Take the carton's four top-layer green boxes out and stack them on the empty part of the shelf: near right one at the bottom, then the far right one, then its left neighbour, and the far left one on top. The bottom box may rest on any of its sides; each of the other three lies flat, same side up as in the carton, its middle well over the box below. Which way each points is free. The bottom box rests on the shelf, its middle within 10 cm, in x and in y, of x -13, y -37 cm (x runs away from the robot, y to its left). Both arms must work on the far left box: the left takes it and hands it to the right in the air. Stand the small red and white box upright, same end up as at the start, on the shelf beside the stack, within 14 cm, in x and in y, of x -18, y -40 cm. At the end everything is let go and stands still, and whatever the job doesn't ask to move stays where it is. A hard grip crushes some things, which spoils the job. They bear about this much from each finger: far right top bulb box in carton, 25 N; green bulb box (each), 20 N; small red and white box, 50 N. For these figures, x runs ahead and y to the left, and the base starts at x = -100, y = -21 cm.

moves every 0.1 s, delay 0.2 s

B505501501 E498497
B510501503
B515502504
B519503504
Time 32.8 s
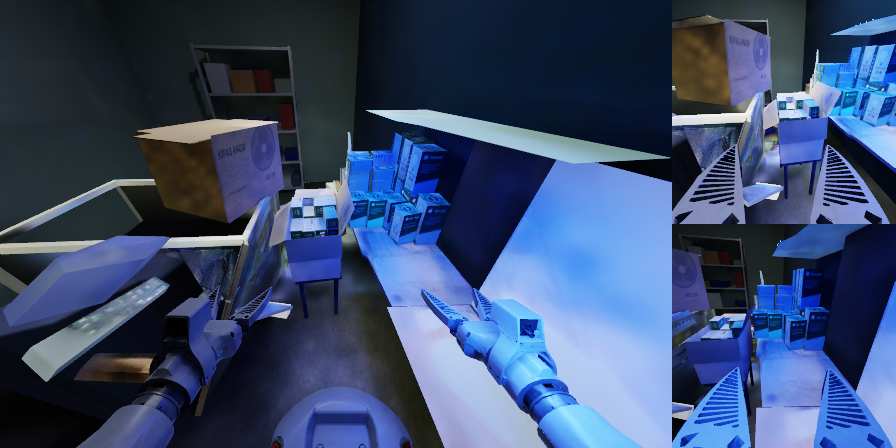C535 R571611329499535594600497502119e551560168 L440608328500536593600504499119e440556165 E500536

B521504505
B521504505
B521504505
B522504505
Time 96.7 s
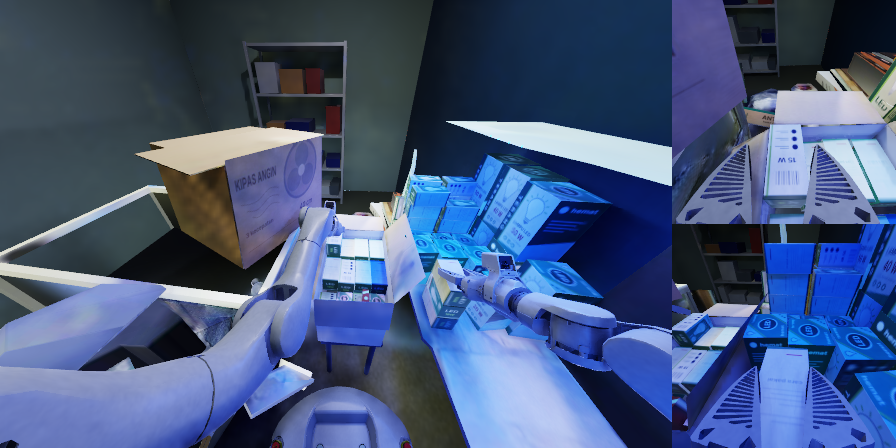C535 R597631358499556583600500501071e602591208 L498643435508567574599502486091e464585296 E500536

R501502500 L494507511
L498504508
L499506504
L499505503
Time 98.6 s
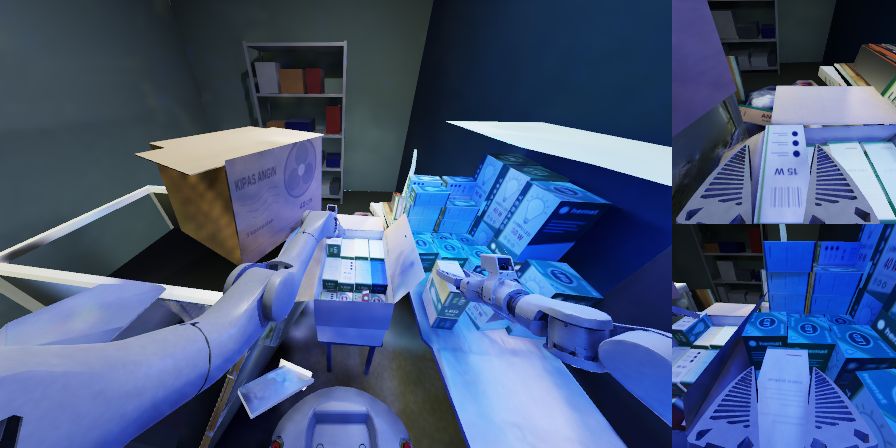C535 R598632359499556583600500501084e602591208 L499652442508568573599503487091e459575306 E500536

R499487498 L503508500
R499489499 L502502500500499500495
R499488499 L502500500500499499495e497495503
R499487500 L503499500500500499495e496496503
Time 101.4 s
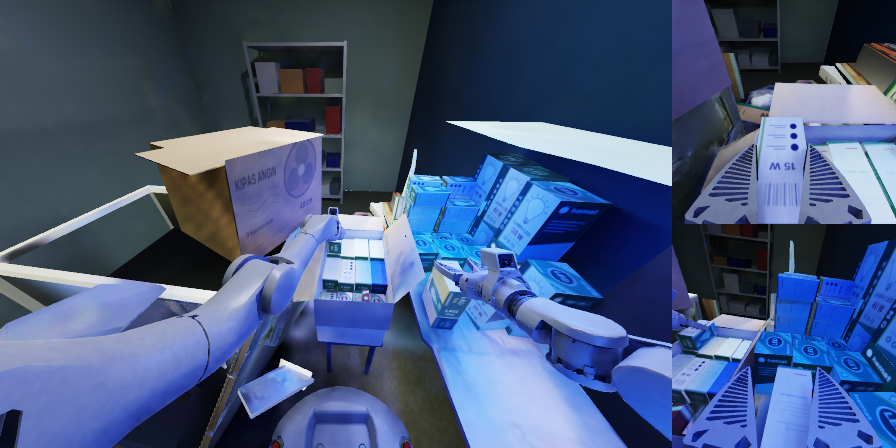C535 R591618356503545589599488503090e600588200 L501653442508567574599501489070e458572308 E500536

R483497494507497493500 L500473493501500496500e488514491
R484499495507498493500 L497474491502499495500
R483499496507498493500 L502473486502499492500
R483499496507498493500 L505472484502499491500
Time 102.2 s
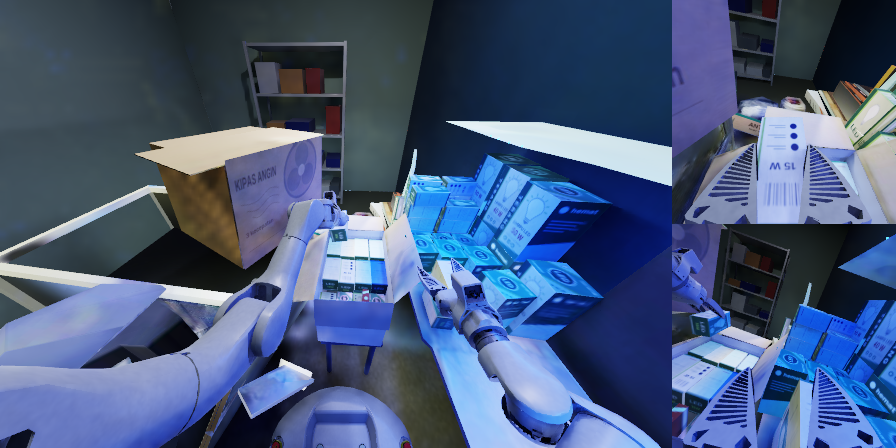C535 R576616353504523597594467504090e599581189 L505628434518560578598484490070e455586296 E500536

R479497505509498493500 L516485471502500490500e496520474
R479497506509497493500 L510488472503499491500
R478498508508497493500 L512490470503499491500
R477499510508498492500e488518513 L516491468502499490500
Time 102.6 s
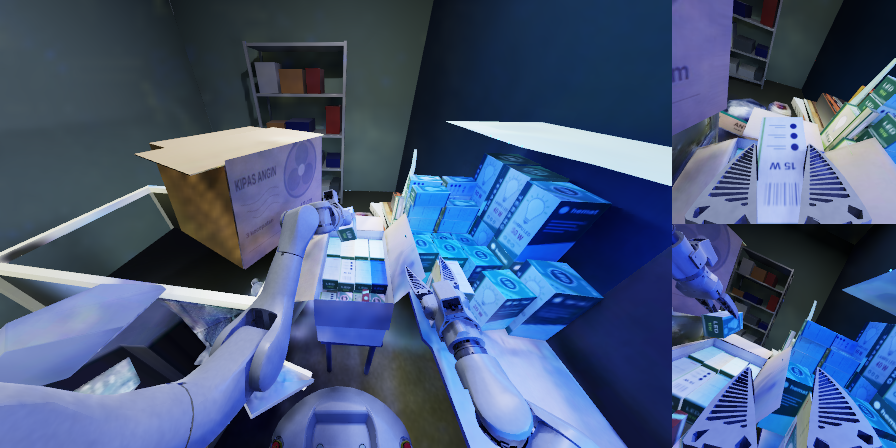C535 R568616354503512599590457502090e599584192 L512619424526554580595470489070e455594286 E500536

R477498512509498492500e485519514 L518491468502499490500
R477500512509498494500 L518491468503499490500e497515469
R476500512509498494500 L517492468502499490500e492514469
R475500512509498493500 L510495470502498492500
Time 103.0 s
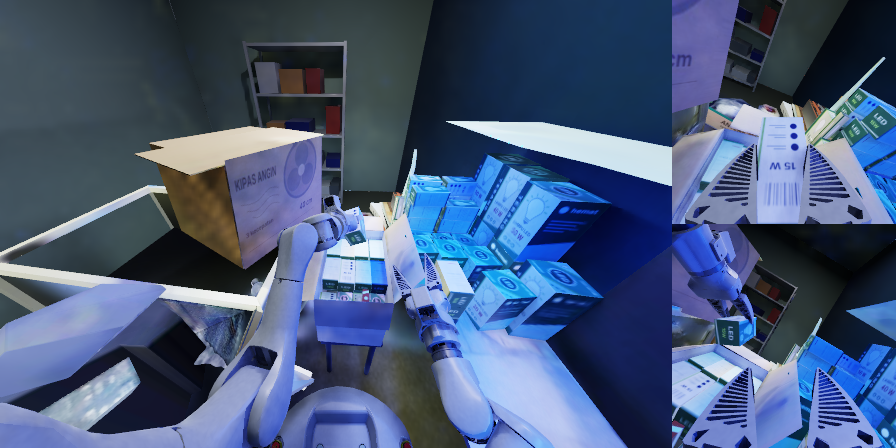C535 R559617358501501600585447500090e595590198 L520614412533546582589457488070e458601273 E500536

R475499512508498493500 L513492470503498491500
R478499511508498493500 L513493471502499491500
R481499510507498495500 L511495476501499493500e493506477
R484500508505498496500 L510495481502499494500e489504484
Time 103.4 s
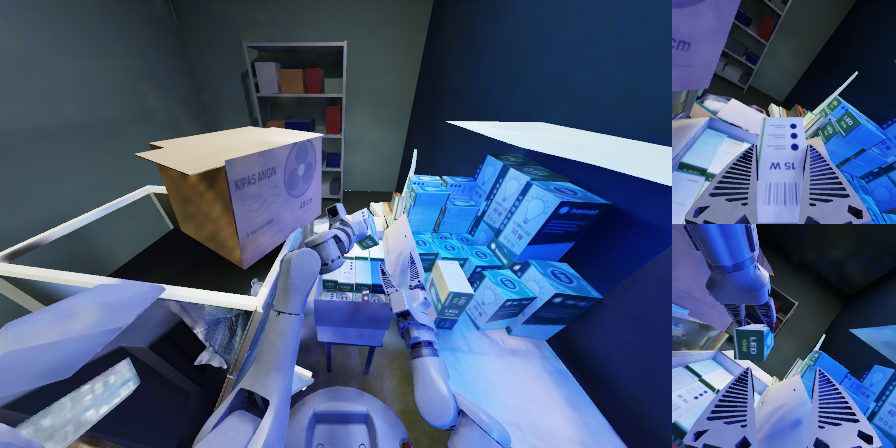C535 R550617363498490599579439496090e590597205 L526610400537539584583446488070e457606261 E500536

R490499504503499497500e487506503 L501499490
R491500502503499498500e487505500 L501499491500500498500
R491502501 L504496490501500497500
R491501502502499498500 L505497490501500497500
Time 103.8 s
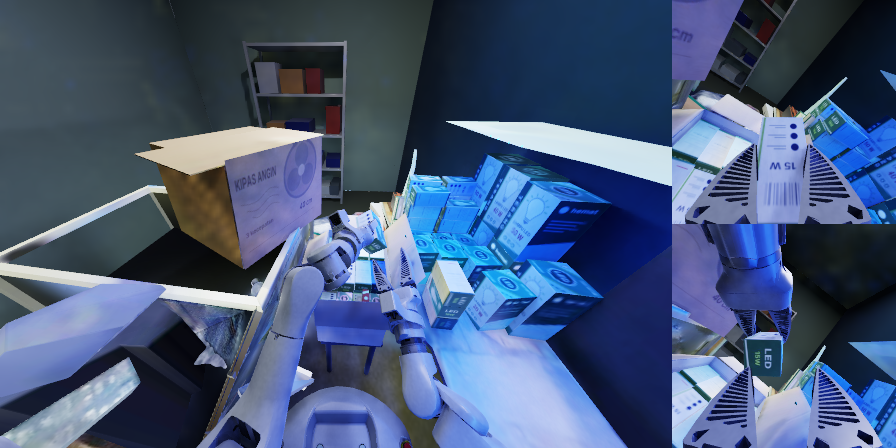C535 R545617366495483599576435493090e586600209 L530608394539535585579440488070e455608255 E500536

R492500501502499498500 L503498492e491501496
R493500501 L501498494501500499500e489501499
R493500500502499499500 L500497496
R493500500 L501497496501500499500
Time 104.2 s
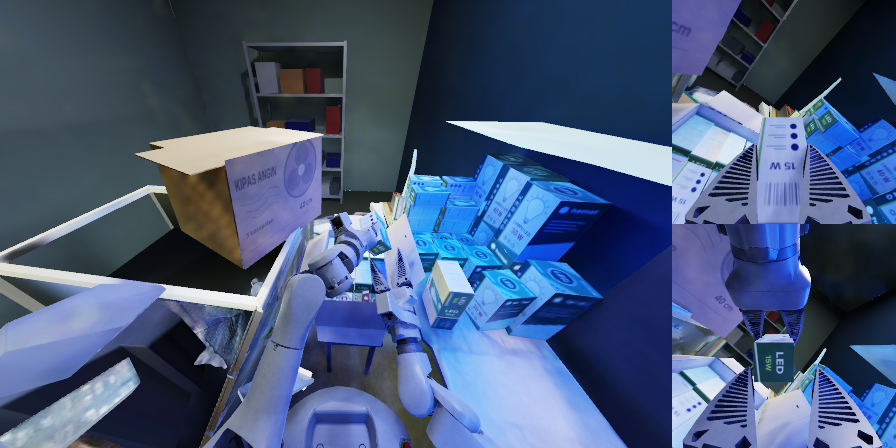C535 R543618367495482598575434492090e584602210 L533607390541533585577437487070e454608252 E500536

R493500500501498498500e491502498 L501498495501500498500
R493500500e490502497 L501498495
R495504498 L501499496
R496503498 L500499498
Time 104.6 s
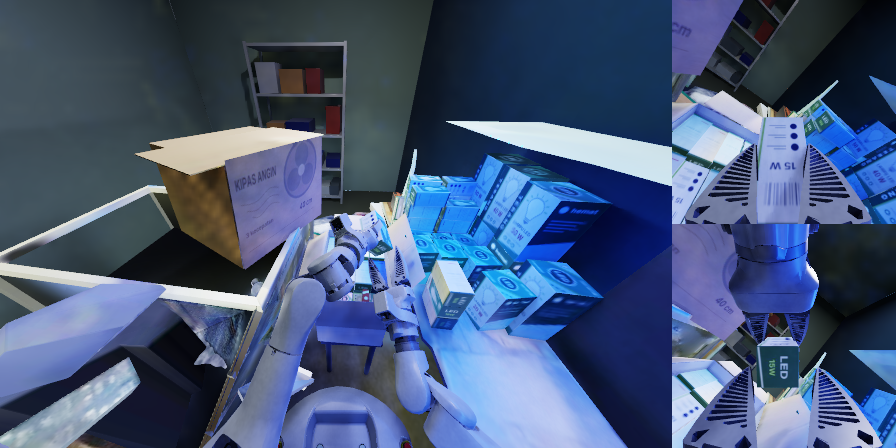C535 R542617368494480598574433491090e582602211 L533606388541531586576436487070e453608251 E500536

R497502498 Le495500501
R497501498 Le495500501
R497501498 L498499500
R497501498
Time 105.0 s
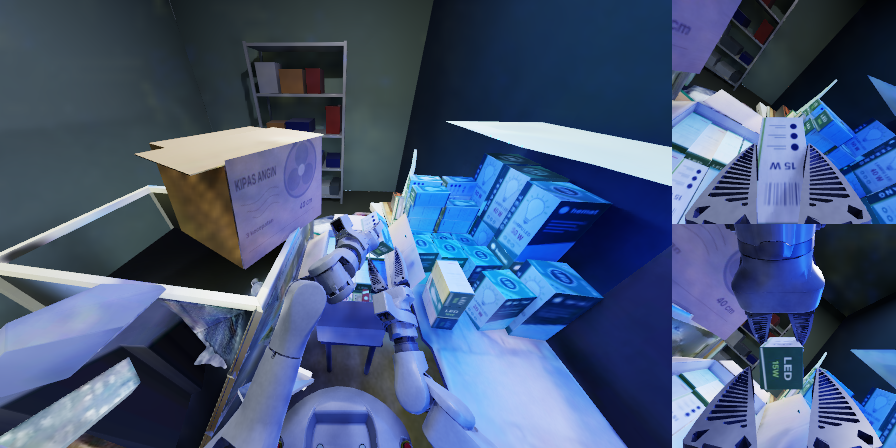C535 R541617368494480598574433491090e581602211 L534606387541531586575436487070e453608250 E500536

R498501499
hold
hold
hold
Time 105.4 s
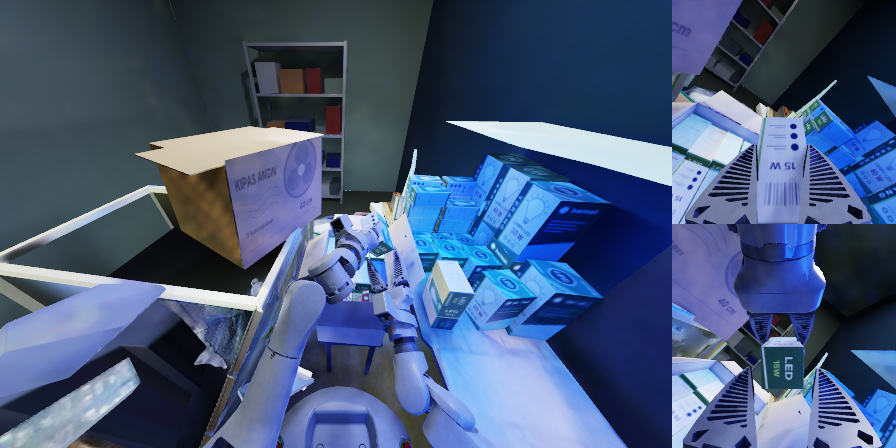C535 R541617368493480598574433492090e580603211 L533606388541531586576436487070e452608250 E500536

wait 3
R498498506
R497497512500501500500
R498495516
R498495514499501500500
R498495512
R499495510
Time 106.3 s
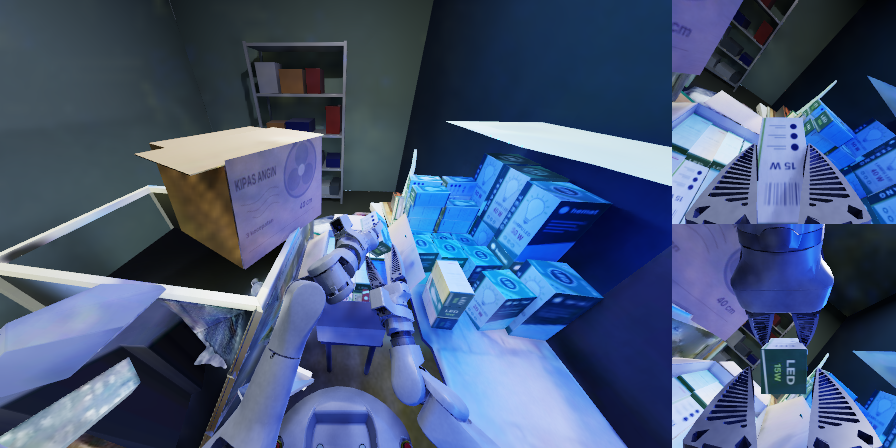C535 R540617371493481598573433492090e579604213 L533606387541531586576436487070e452608250 E500536

R500497507
R501499506500501500500
R500500506
R499498507
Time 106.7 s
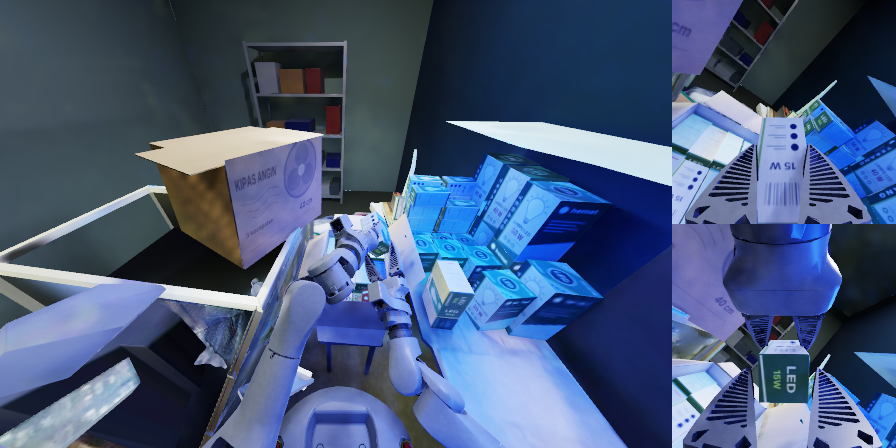C535 R539615374494481598573432491090e578605215 L533606387541531586576436487070e452608250 E500536

R499498507499501500500
R500498506
R499498503500501501495
R500498502500501501495
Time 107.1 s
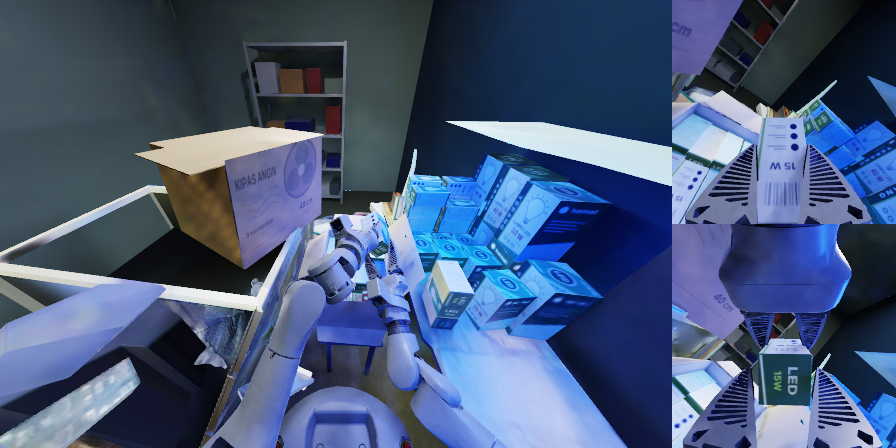C535 R539616376494482598573432491090e577605216 L533606387541531586576436487070e452608250 E500536

R500499502500500500495
R501498502500500500495
R501498502500500500495
R501499501500500500495
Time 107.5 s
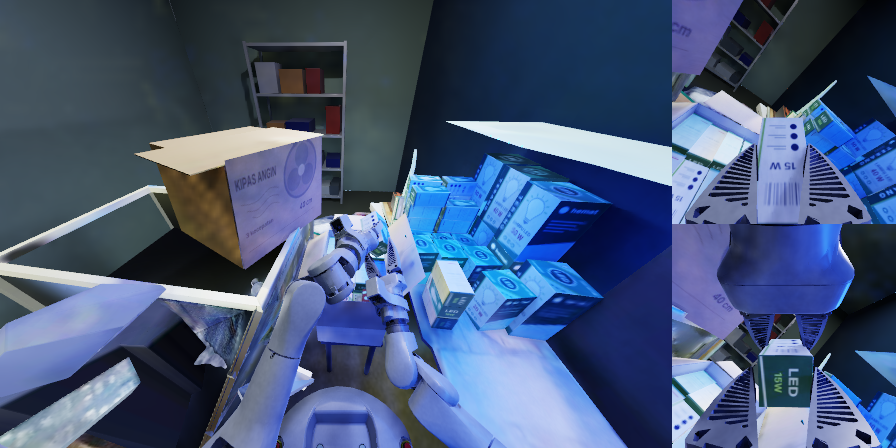C535 R539615377495482598573432491084e576605216 L533606387541531586576436487070e452608250 E500536

R501500501500501500495
R501499501500501500495
R500500501500500500495
hold
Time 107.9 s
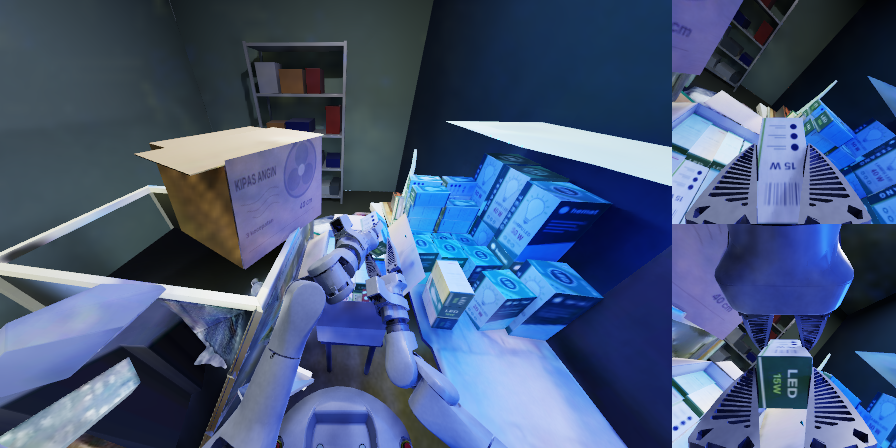C535 R539615377495482598573432491076e576605217 L533606387541531586576436487070e452608250 E500536

hold
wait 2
R500500500500500501495
R500499500500500501495 L501500500
R500499500500500500495 L501499500
